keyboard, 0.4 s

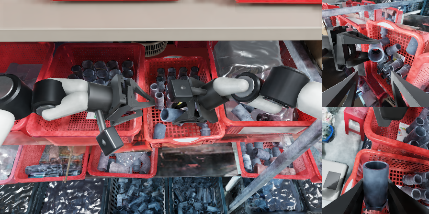R 38 465 309, -69 73 -1, -21 -18 96, 33. L -35 412 295, 79 57 22, -59 81 1, 49. Camera 600, 0 81 58, 100 -1 0

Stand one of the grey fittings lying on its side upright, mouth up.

R> a6 r8 s4 e4 j5 x33 L> d7 j1
